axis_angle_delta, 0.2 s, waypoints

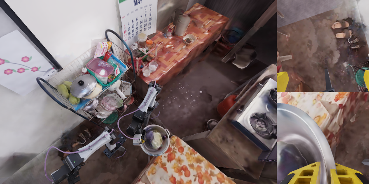R -157 66 -2, -62 35 -70, 68 68 -27, 9. L 43 500 110, 17 45 -88, 95 -31 2, 94. Camera -207 154 1080, 29 -31 -90, -74 -68 0

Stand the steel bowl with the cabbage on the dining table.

right position: -9.7 3.0 -3.7; rotation: -0.73 0.06 0.68 6.3; gripper: 0.0
left position: 0.0 0.0 0.0; rotation: -0.11 0.46 -0.88 0.1; gripper: 9.4
